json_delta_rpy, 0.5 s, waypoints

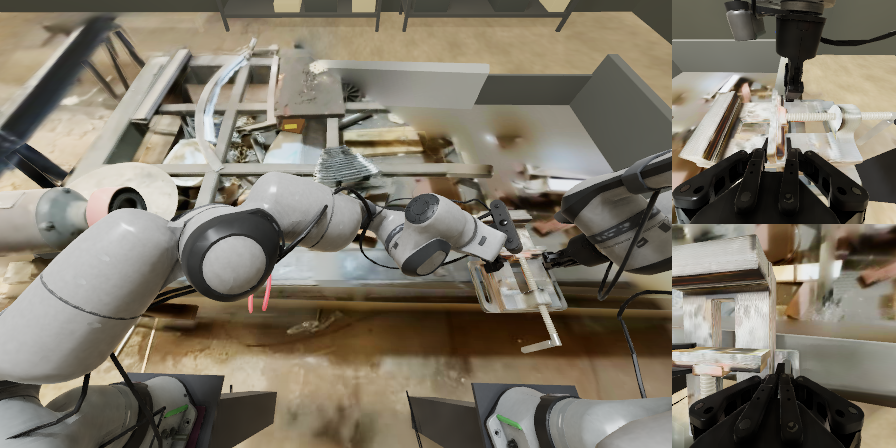R 354 -549 28, 8 10 -99, 6 -99 -10, 1. L 372 -416 59, 2 -76 -65, -100 -2 -1, 29. Camera 66 2 715, 51 2 -86, 2 -100 -1

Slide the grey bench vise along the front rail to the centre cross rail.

{"right": {"position": {"x": -3.2, "y": 54.8, "z": 7.0}, "rotation": {"roll": 2.2, "pitch": 0.1, "yaw": -0.6}}, "left": {"position": {"x": 3.9, "y": 54.8, "z": -6.1}, "rotation": {"roll": 2.7, "pitch": 0.1, "yaw": 0.2}, "grip": 0.00}}
